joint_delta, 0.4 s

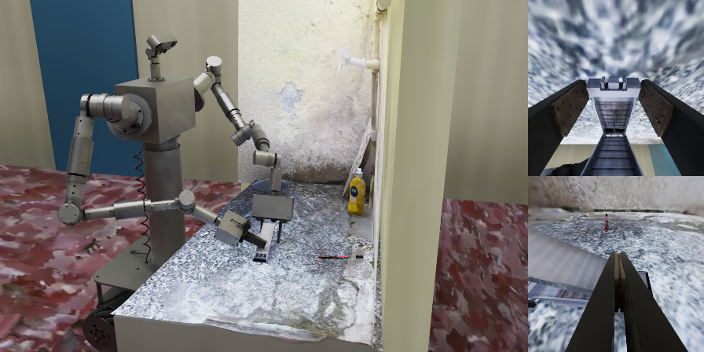R joints 94 -83 -108 -103 -12 35 45, 503 -270 63, 89 18 -42, 20 -98 0, 0. L joints 17 122 -55 -33 -47 63 -155, 492 -154 22, 4 -38 -92, 99 12 0, 55. Camera 1024 -1675 859, -32 88 -34, 94 34 0

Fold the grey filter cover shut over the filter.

R499482497520477480510500 L504500500499500496503489
